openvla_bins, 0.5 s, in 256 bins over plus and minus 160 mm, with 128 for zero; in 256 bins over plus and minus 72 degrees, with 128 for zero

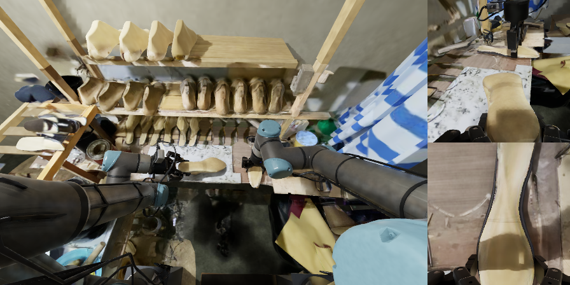R 204 142 785, 4 62 78, 99 8 -12, 73. L -121 118 729, 80 18 57, 20 82 -54, 59. Camera 752, -2 -57 -82

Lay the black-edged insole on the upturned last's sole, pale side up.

127 129 99 129 105 101 96 128 128 128 128 128 128 53
